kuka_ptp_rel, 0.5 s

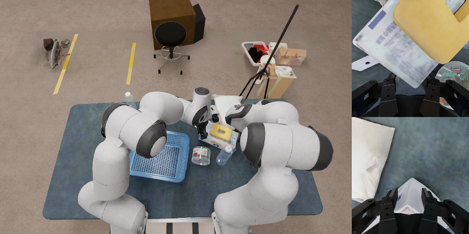R joints 2 6 -14 -151 25 153 -8, 406 -323 66, 0 17 -99, -95 -31 -6, 41. L joints -23 26 -16 -120 -5 138 -7, 416 -117 65, -20 -7 -98, -93 -31 22, 37. Camera -107 14 1174, 50 1 -87, 1 -100 0

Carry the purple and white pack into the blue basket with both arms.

R: PTP_REL {A1 -0.01, A2 -0.26, A3 -0.01, A4 0.04, A5 -0.77, A6 -0.34, A7 0.85}
R: GRIP(31.0)
L: PTP_REL {A1 -0.14, A2 -0.18, A3 0.09, A4 -0.02, A5 0.23, A6 -0.19, A7 -0.27}
L: GRIP(31.0)
